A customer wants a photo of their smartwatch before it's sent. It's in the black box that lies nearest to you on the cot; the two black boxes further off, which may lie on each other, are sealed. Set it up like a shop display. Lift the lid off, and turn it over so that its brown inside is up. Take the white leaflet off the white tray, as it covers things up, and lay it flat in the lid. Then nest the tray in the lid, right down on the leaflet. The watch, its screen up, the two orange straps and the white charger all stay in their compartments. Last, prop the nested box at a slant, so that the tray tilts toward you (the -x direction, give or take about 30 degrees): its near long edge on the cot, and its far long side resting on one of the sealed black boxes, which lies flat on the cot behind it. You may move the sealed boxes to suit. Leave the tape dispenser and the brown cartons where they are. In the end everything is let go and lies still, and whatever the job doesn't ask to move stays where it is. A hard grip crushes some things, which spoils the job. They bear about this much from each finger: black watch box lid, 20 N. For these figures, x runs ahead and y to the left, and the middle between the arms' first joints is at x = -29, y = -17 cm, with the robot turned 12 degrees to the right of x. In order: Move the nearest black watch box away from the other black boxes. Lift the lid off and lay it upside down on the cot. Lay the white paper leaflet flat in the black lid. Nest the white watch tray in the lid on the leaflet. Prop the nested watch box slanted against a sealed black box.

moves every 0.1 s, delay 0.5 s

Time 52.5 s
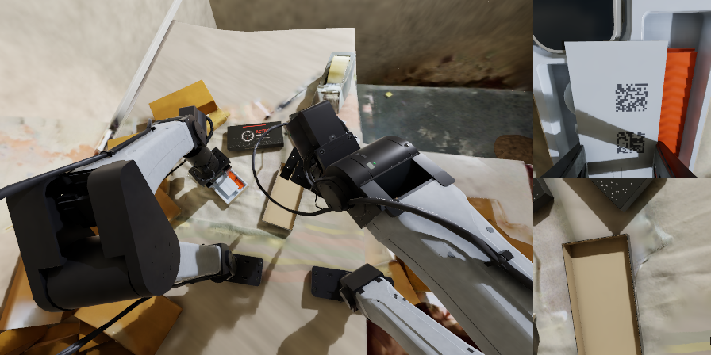C568 R518602291498592539587521456098 L451636303504600500572497569041

R511499488497495517500 L512466506506508500500
R507490492502493519500 L521475506507513500500
R512484492503494522500 L529484500505518500500
R509485497504495518500 L525487499504515500500
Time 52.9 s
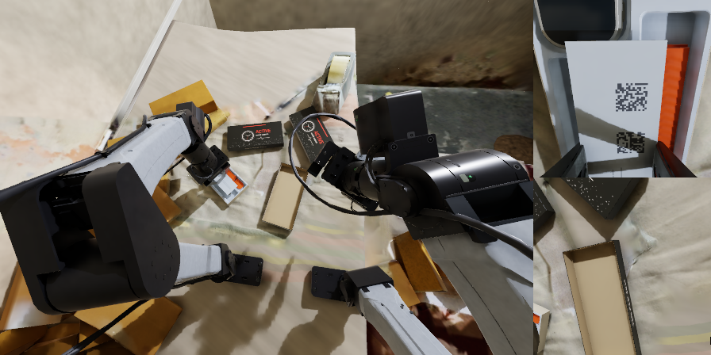C568 R528598288485591540581534452098 L451633303504600499572498569041

R510483502507493519500 L526489495503516500500
R515481499506495521500 L530492490501518500500
R512485502506496517500 L525493491501515500500
R508486506509494513500 L526494489501516500500
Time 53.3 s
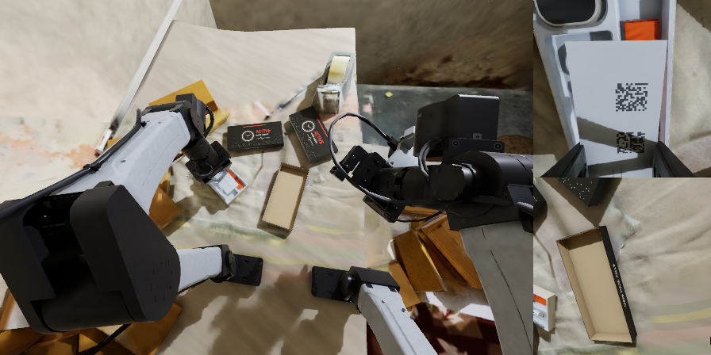C568 R537598283472590534572543445098 L455627303504600500578497562041

R507486504508495512500 L529495487501519500500
R506490504507496509500 L536495484501523500500
R501494506507496506500 L537495483500524499500
R496496506506497504500 L536495484500523500500
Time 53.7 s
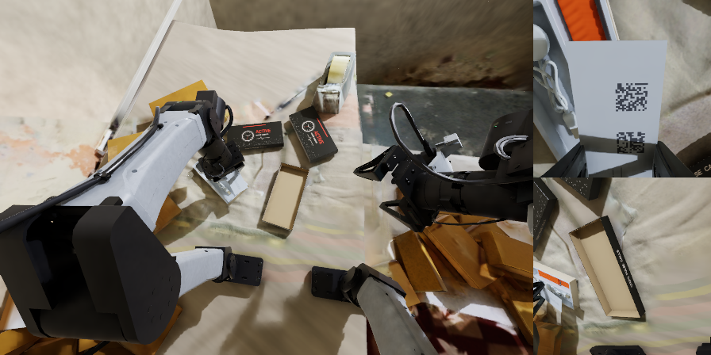C568 R544594280456584533560555441098 L464625302504600501588496547041

R496497505504498504500 L536495484500523499500
R496497504503499503500 L537495484500524499500
R497498504503499503500 L537495485500524499500
R497498503502500503500 L538495486500524499500
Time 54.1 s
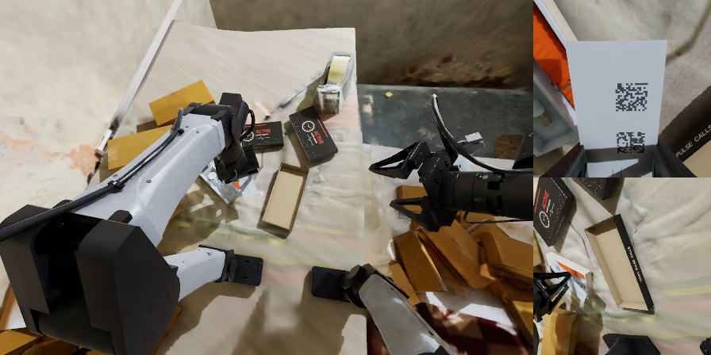C568 R548591280448578535555562445098 L474625299504600501596496528041

R498499502 L539495488500524500500
L538501490501523499500
L535506493501520499500
L525506496501514499500
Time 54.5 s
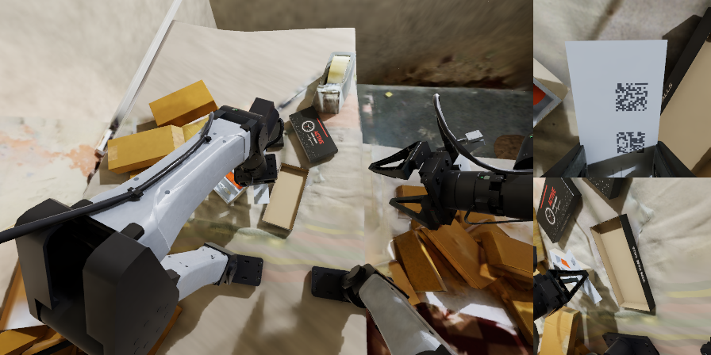C568 R548590280447576537556564448098 L486625294503600499600497502041

L515510498501508499500
L509511500501504498500
L505514498500503499500
L501516494498503501500
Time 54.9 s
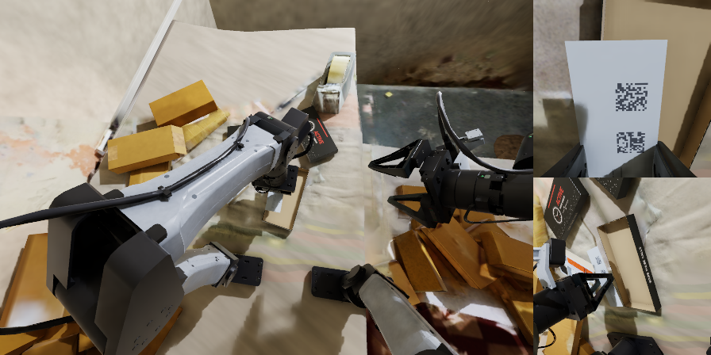C568 R547589281445574538555566449098 L497627289502600497597497476041

L502513494
L502510495
L502509495
L502509495
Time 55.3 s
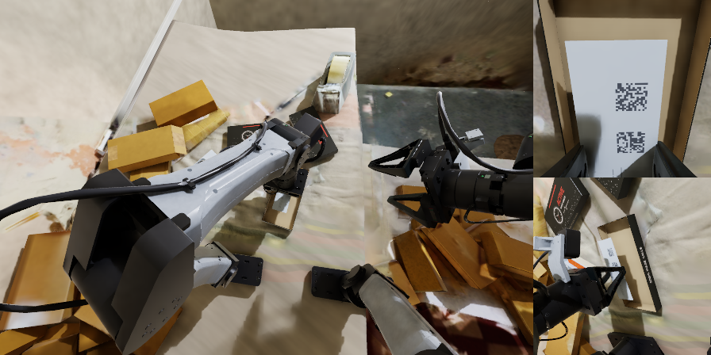C568 R547589281445574538554567449098 L502630290503600499595496469041

L502510495
L502508495
L502505495
L502502495
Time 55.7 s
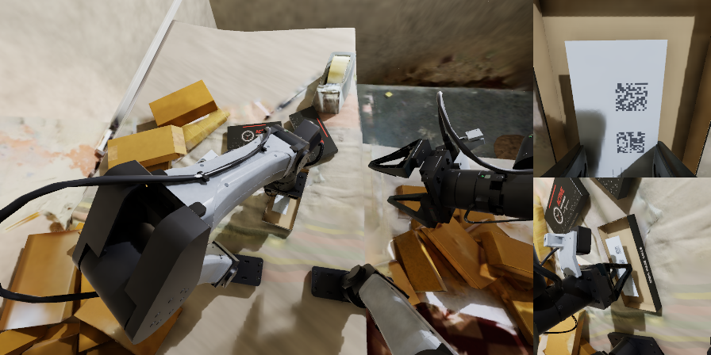C568 R547589281445574538554567449098 L502635290503600498595497468041

L503501496
L503501496
L503501496
L502501497
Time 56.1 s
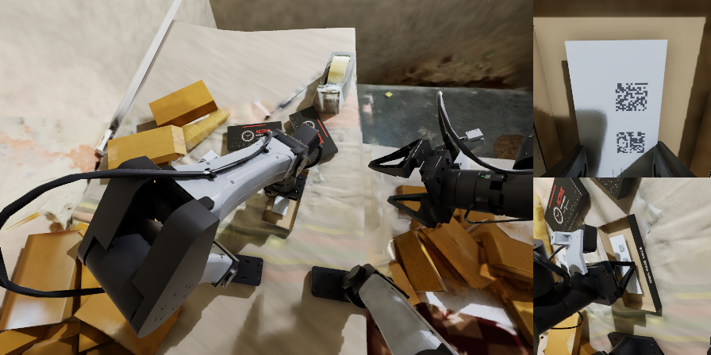C568 R547589281445574538554567449098 L501637289503600498595497468041

L501501497
hold
hold
hold
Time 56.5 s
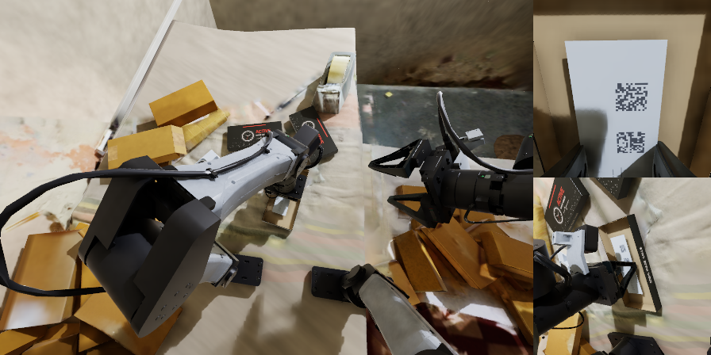C568 R547589281445574538554567449098 L502638289502600498594497467041

hold
L501499500500500499514
L500499500500500499514
L500499500500500500507
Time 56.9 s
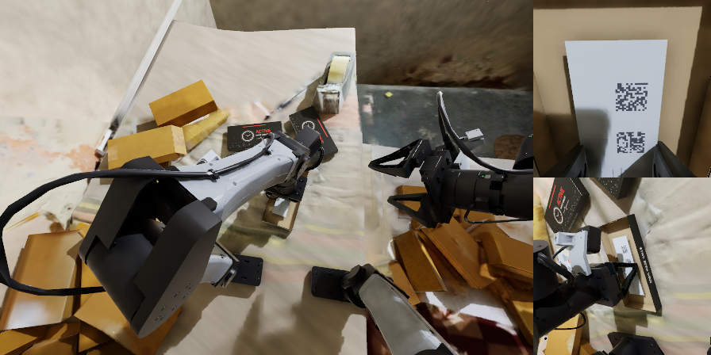C568 R547589281445574538554567449098 L502638288502600497594497466041

hold
hold
hold
L502495503501500499500
L504491505502500498500
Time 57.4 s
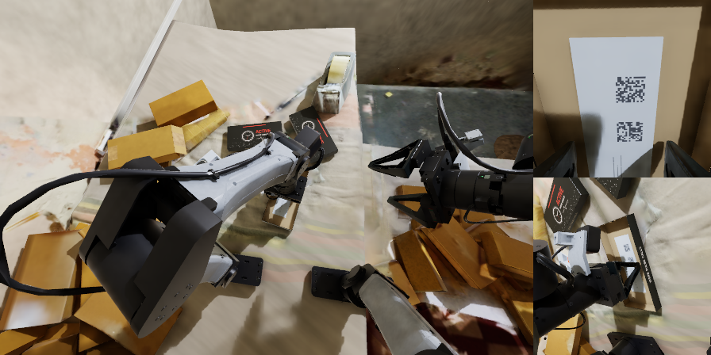C568 R547590281445574538554566449098 L502638288502600497594497466054

L504484505503500498500
L504477506503500498500
L505466507503499497500
L507459509504500496500
L504450503505499497500
L500444497505499497500
L498440494505499497500
L498439493506498497500
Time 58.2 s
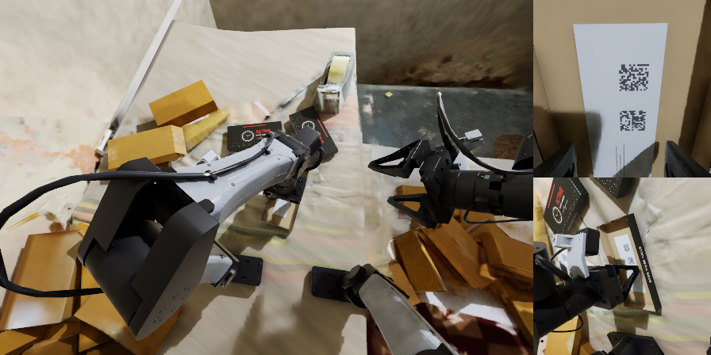C568 R547590281445574538554566449098 L501636287501600496594498466054

L501458498505498497500
L503476503505497497500
L502489505504497499500
L501491503503497499500
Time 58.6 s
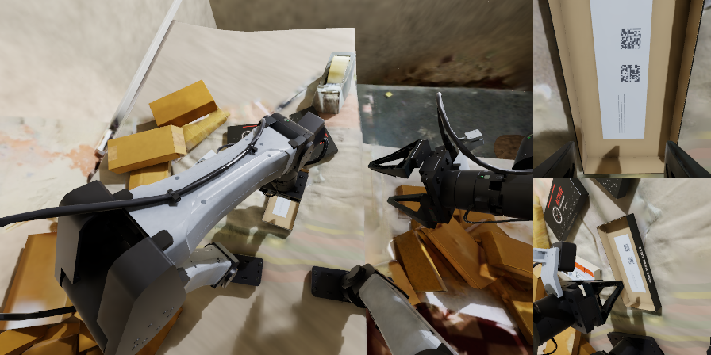C568 R547590281445574538554566449098 L500622285500600495594498465054

L501492503503498499500
L501492504503498499500
L501492504503499499500
L501493503
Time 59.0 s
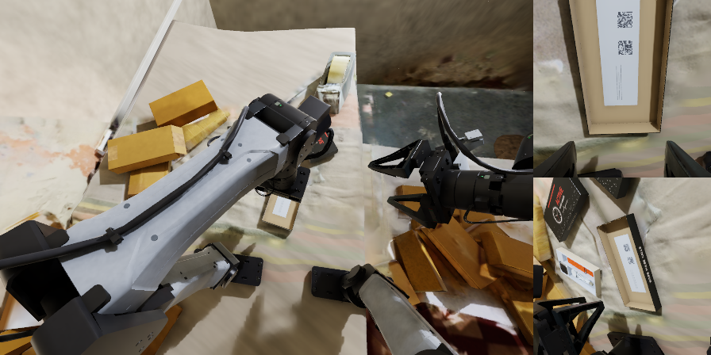C568 R547590281445574538554566449098 L499611283502600497594497465054

L500496501
hold
hold
hold
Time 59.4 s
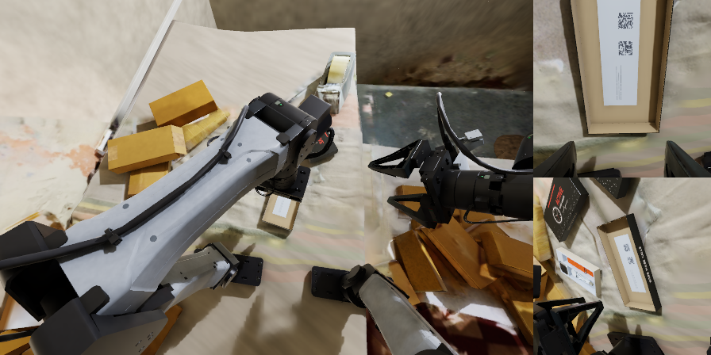C568 R547590281445574538554566449098 L500611283502600498594497467054

hold
L494500502500496500540
L488500505500492500540
L477499508500484500522
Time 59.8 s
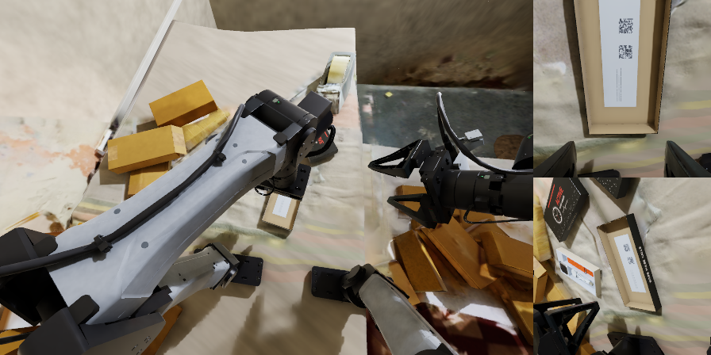C568 R547590281445574538554566449098 L500609284503600500594497467054

L467500511499478501505
L462502511498475501500
L461504511498475501500
L461506509497475501500
L461507507497475501500
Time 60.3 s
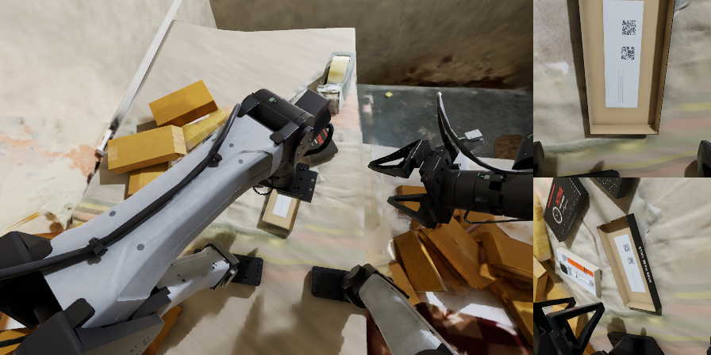C568 R547590281445574538554566449098 L498609285503600501596497471095

L461508507496475501500
L461507507496475501500
L461507507496475501500
L462506508496475500500
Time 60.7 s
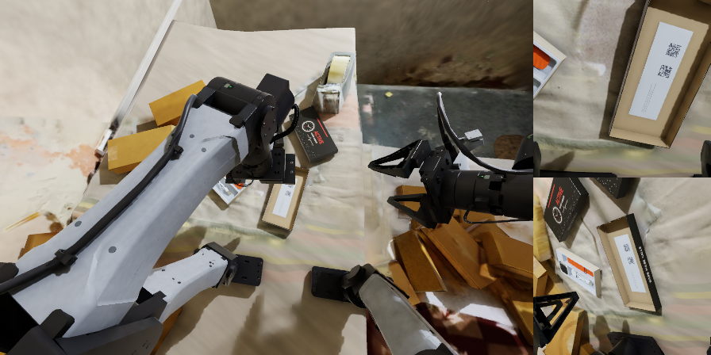C568 R547590281445574538554566449098 L487606290504600503600496497097

L463506509496474500500
L465505511497475500500
L477504509497483500500
L480505508498485500500
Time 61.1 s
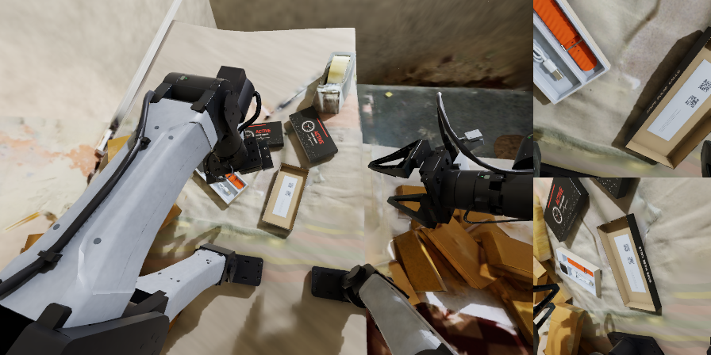C568 R547590281445574538554566449098 L475606295503600504597496525097

L480505508498486499500
L479506509498485499500
L482506508498487499500
L488509507498491499500
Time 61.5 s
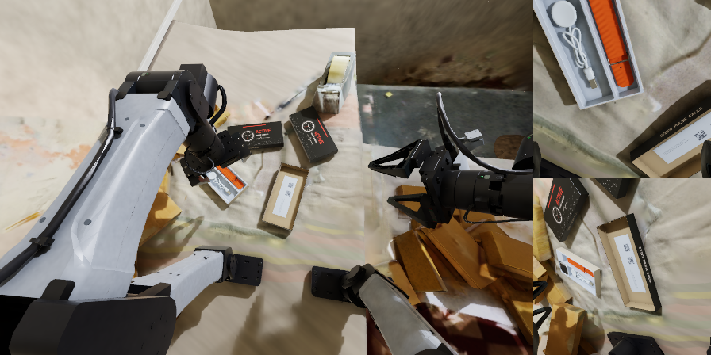C568 R547590281445574538554566449098 L463606298502600503587497550097

L491510507498494499500
L493512508499495499500
L493513507499495499500
L494513505498495499500
